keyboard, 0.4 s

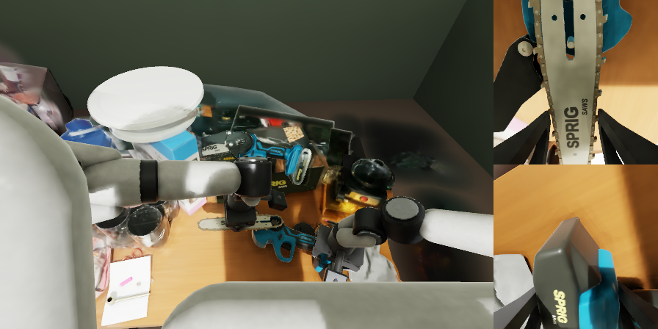R 210 604 254, 0 100 0, -92 0 39, 57. L -26 546 330, -12 99 3, 12 4 -99, 42. Base. Camera 655, 0 72 70, 100 0 0

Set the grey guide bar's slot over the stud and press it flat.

R> x10 L> a1 f10 w1 j2 x11
